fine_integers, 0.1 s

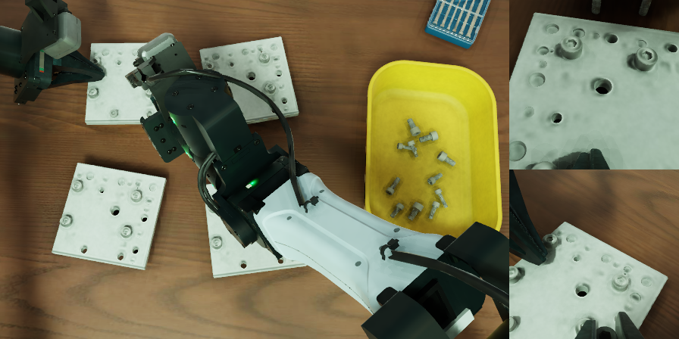R 443 103 103, 70 51 -50, 59 -81 0, 9. L 483 206 48, 6 -80 -59, -99 -11 6, 0. Camera 142 4 712, 30 -2 -95, 0 -100 2
44278,10295,10264,-23550,-7683,-13642,909,48325,20553,4823,17752,-15370,8372,0

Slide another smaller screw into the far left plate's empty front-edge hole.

43793,11508,9317,-22815,-8223,-13838,250,47797,20931,3285,17990,-15486,7771,0
